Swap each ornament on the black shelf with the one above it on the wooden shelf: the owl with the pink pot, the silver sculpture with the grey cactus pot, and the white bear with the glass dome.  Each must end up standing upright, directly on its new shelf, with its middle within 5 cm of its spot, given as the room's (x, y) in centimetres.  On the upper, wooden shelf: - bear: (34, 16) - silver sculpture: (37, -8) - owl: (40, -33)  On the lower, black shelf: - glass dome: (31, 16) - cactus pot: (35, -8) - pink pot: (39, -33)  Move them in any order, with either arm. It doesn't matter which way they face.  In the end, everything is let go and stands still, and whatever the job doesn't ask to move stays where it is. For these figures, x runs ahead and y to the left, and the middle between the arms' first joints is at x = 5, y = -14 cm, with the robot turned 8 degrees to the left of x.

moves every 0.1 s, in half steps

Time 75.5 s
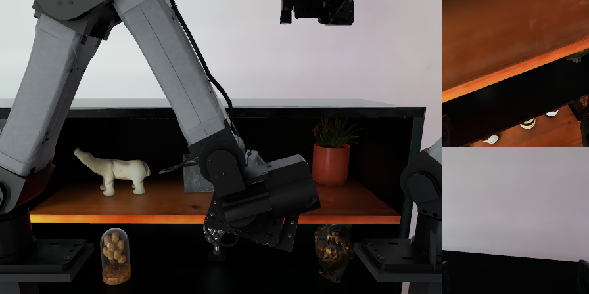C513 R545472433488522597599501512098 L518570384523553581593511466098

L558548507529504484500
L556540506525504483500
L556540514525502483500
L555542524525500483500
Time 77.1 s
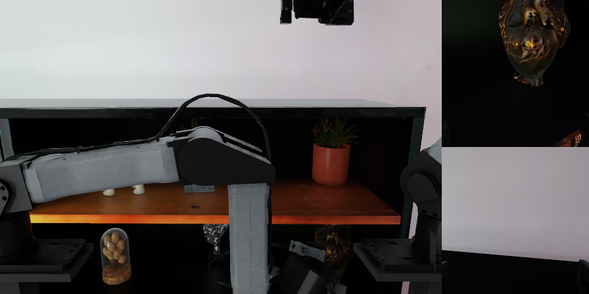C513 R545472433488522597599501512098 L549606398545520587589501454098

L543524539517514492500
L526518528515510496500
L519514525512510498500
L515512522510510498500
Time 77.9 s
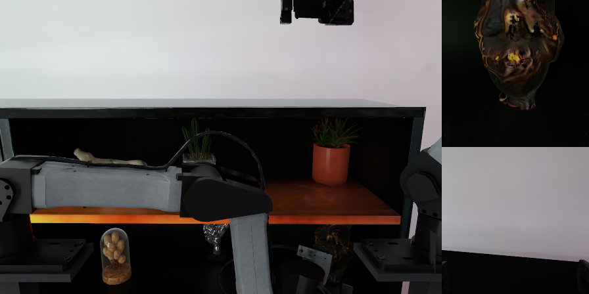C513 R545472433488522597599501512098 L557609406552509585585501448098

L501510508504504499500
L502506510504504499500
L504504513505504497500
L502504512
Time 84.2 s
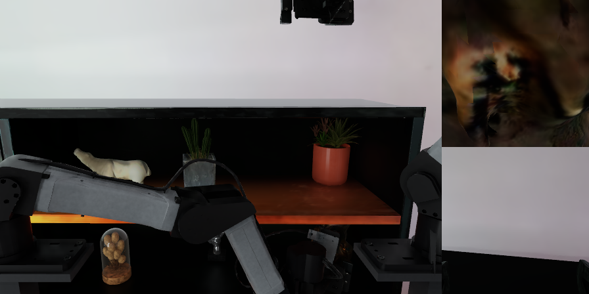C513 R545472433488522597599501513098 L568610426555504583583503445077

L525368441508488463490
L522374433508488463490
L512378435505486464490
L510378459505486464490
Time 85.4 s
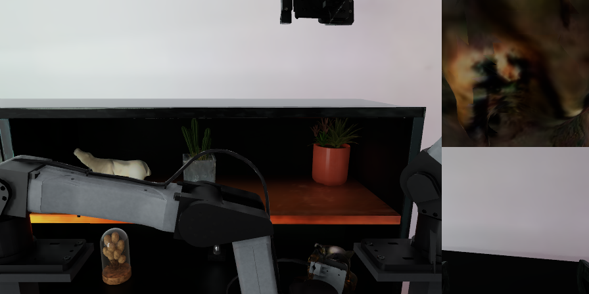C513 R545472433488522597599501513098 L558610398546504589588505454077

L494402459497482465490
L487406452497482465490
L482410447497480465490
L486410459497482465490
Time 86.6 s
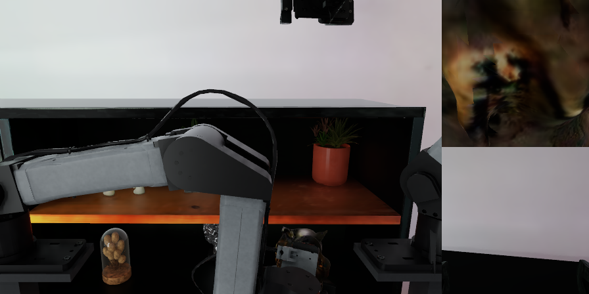C513 R545472433488522597599501513098 L537591383537505593593503463077

L479344493497498479490
L490330497499496478490
L496324499500496476490
L495330505501494478490
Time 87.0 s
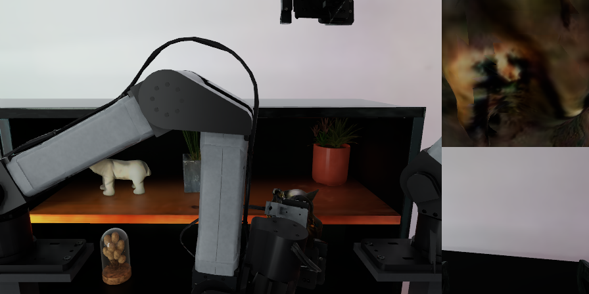C513 R545472433488522597599501513098 L534574383537504593593500463077

L490338511503492482490
L490352513504492486490
L487364518504492488490
L484388528501490490490
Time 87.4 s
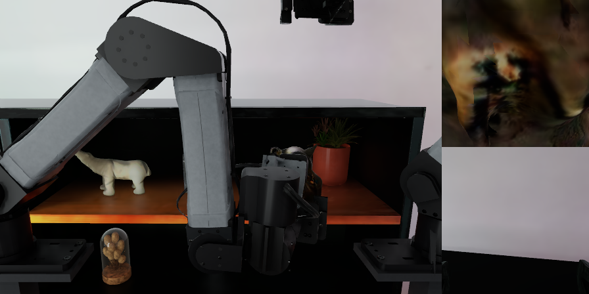C513 R545472433488522597599501513098 L533554385536501593593497464077

L479408533501490492490
L477432549499486490490
L473450563499484490490
L475470575499482490490
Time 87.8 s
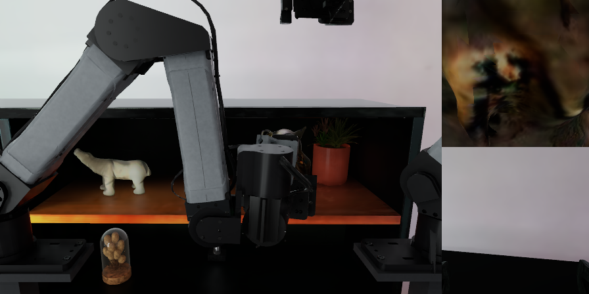C513 R545472433488522597599501513098 L529549394528501596596499472077

L476480579501482490490
L488478553502488488490
L496478552502494486490
L501476559502496484490
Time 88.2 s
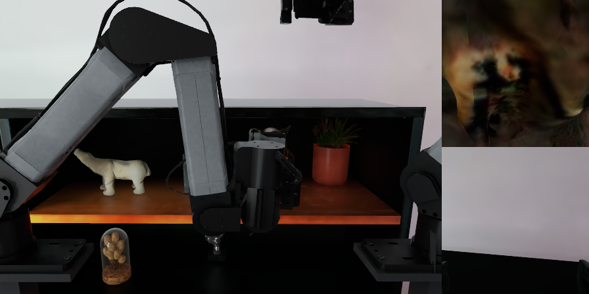C513 R545472433488522597599501513098 L524550404520501598598501480077

L505470574505498482490
L503464587505496481490
L503464589505498482490
L506464582504502484490
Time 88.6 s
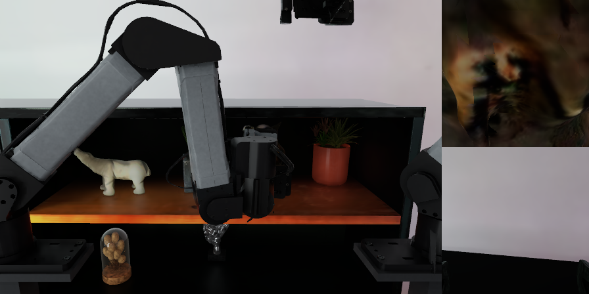C513 R545472433488522597599501513098 L522551418516501599599500484077

L513466550506506487490
L516470543506508489490
L516474539506508489490
L517470533506506487490
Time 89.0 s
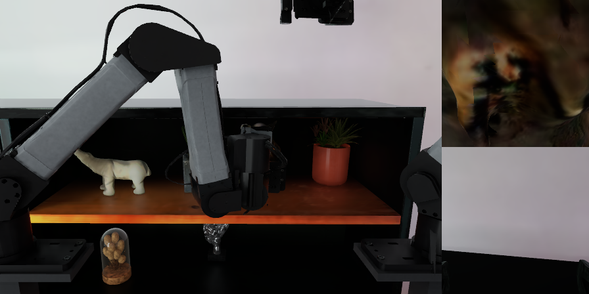C513 R545472433488522597599501513098 L522552428517501599599500483077

L516476527504504488490
L511482520503504490490
L512488512503504492490
L511488510503504490490
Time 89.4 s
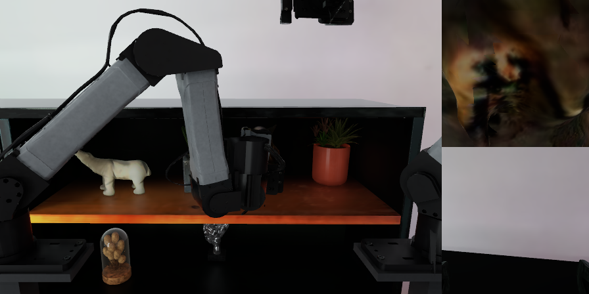C513 R545472433488522597599501513098 L522555431518503598598503482077

L511478508504502488490
L511474506504500488490
L510480503503500492490
L508486503503500494490
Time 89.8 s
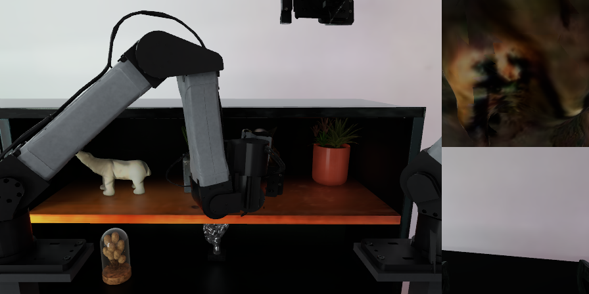C513 R545472433488522597599501513098 L522556431518503598598503482077

L506490501501500496490
L506492501
L506492501
L506492501
L506492501
L506492501
L506492501
L504492501
L504492501
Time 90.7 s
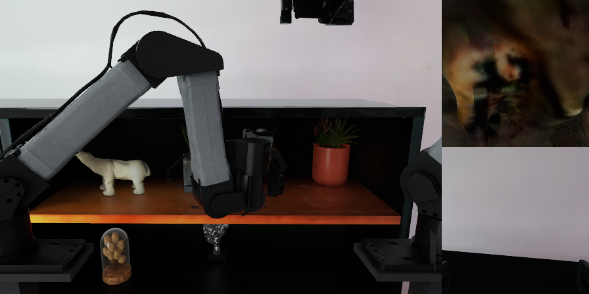C513 R545472433488522597599501513098 L522556431518503598598503482077

L502492500
L502492500
L502492500
L502492500
L502492500
L502492500
L500492500
L500492500
L500492500
L500492500
L500492500
L500492500
L500492500
L500492500
L500492500
L500492500
L500492500
L500494500
L500498500
L498502502500500500490
L498502502500500500522
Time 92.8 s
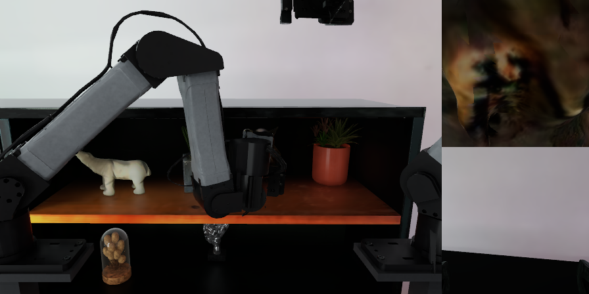C513 R545472433488522597599501513098 L523556432518503598598503482078

L498502500500500500522
L498502502500500500519
L498512502497500506500
L498516500497500510500
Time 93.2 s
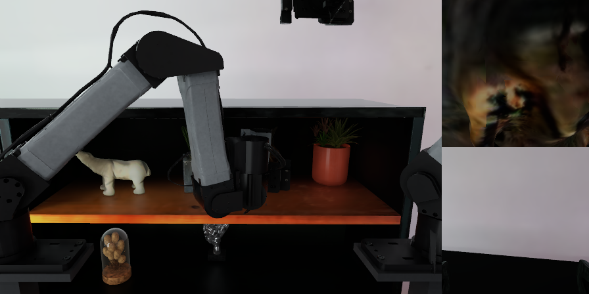C513 R545472433488522597599501513098 L523553432518500598598498482097

L498520500496500512500
L492520483494498513500
L489520464494496515500
L485518449494492513500
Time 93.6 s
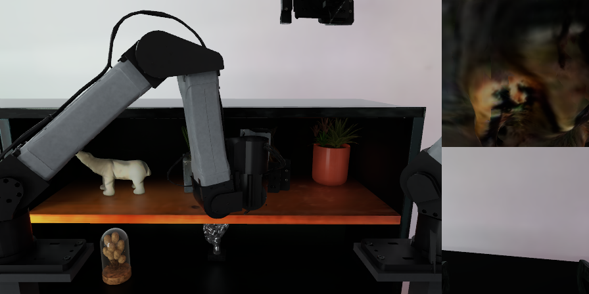C513 R545472433488522597599501513098 L522553430518501598598498482097

L483512439494490511500
L483510437494488511500
L480512442496486514500
L488526442495484518500
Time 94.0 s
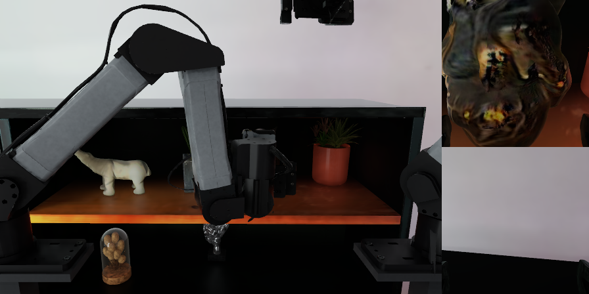C513 R545472433488522597599501513098 L523552420515501599599496485097

L499542439495484521500
L525542443495488521500
L546542448496494524500
L538548463496496528500
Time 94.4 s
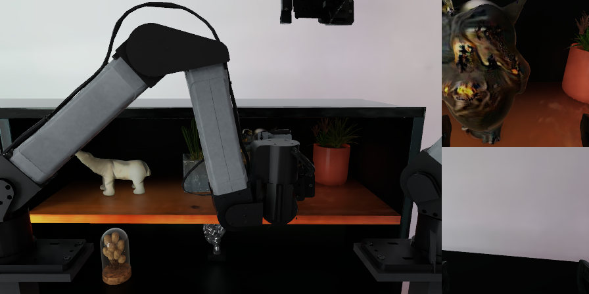C513 R545472433488522597599501513098 L530551412513500599599492487097

L542556478495502532500
L552556488495506532500
L556554492498508530500
L559556509497508532500
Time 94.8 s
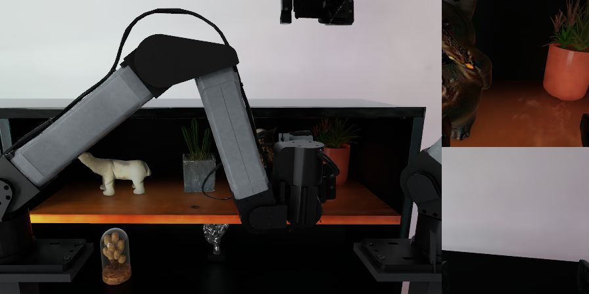C513 R545472433488522597599501513098 L540551410515500599599491485097

L563560524495510534500
L553560524495510536500
L556560531495512536500
L559566537495512536500
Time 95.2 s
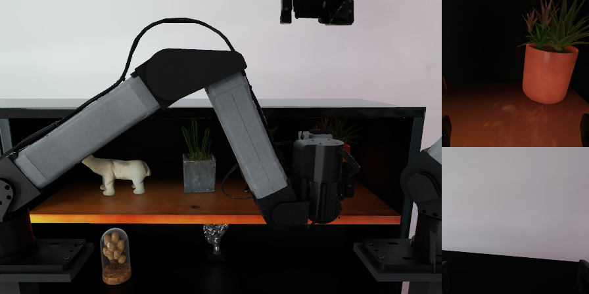C513 R545472433488522597599501513098 L549551413519500598598492481097

L554568532495512536500
L556572535495512536500
L552574532495510536500
L548572529497510536500
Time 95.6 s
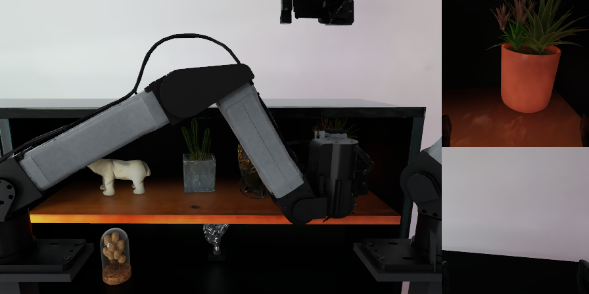C513 R545472433488522597599501513098 L559552420523500597597492477097

L536574530497506536500
L524576526495502536500
L521574525495500534500
L512570518495500532500
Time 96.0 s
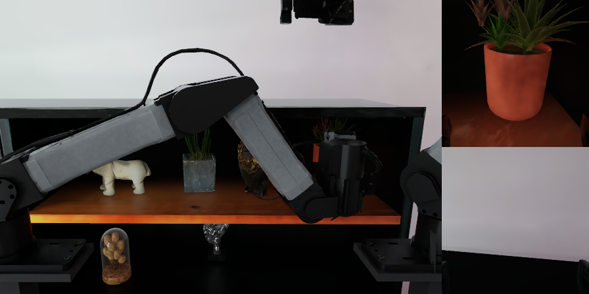C513 R545472433488522597599501513098 L565553425524500597597494476097

L506562517496496530500
L501556518496494526500
L504546515497496522500
L501542510497498520500
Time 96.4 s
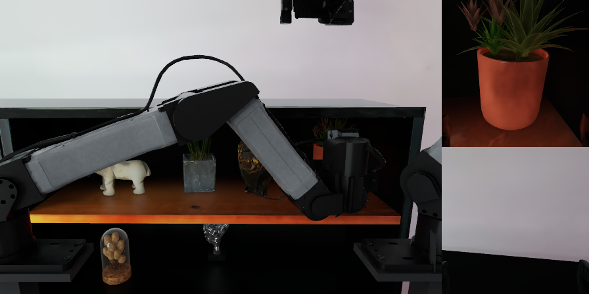C513 R545472433488522597599501513098 L567552427523499597597492477097

L497548506496498524500
L496554501496498526500
L496556501496498526500
L494558501496498526500
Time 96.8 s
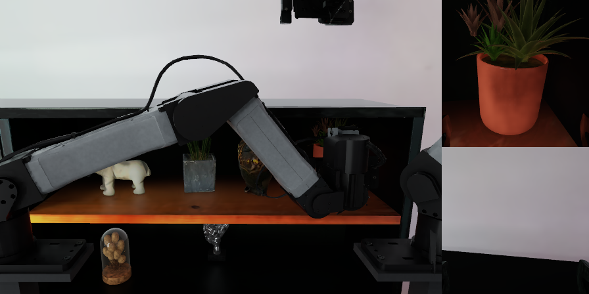C513 R545472433488522597599501513098 L568551427523498597597491477097

L494560501496498526500
L494560501496498526500
L494560501496498526500
L494558501496498526500
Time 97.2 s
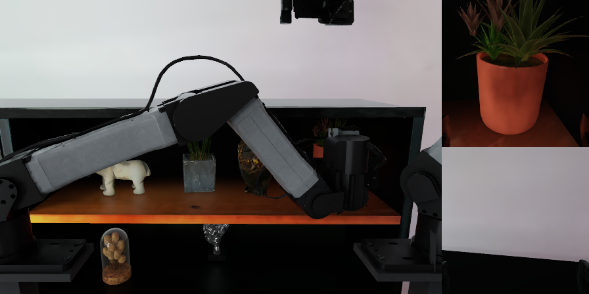C513 R545472433488522597599501513098 L568551427523499597597492477097

L494558501496498526500
L494558501495498523500
L494558501495498523500
L494558501495498523500
L494556501496498524500
L494558501495498523500
L494558501495498523500
L494556501495498523500
L494558501495498523500
L494558501495498523500
L494558501496498524500
L494558501496498524500
L494556501495498523500
L494556501495498523500
L494556501495498523500
L494556501495498523500
L494556501495498523500
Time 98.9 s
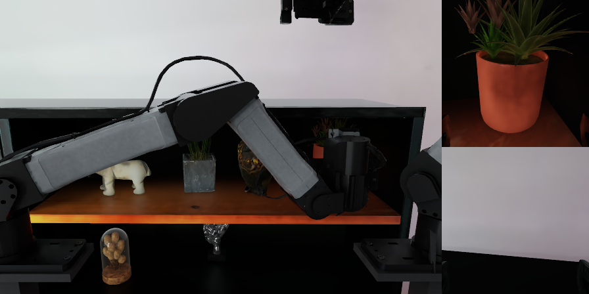C513 R545472433488522597599501513098 L568552427523499597597494477097

L494552501497498522500
L494548501497498520500
L494544501497500520500
L494542501497500518500
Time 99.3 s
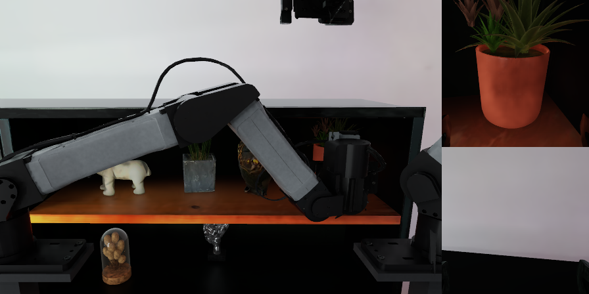C513 R545472433488522597599501513098 L567554427523500597597495477097

L494540501497498518500
L494540501497498518500
L496550514495498523500
L496562526494496529500
L499560544494496527500
L502558557494496525500
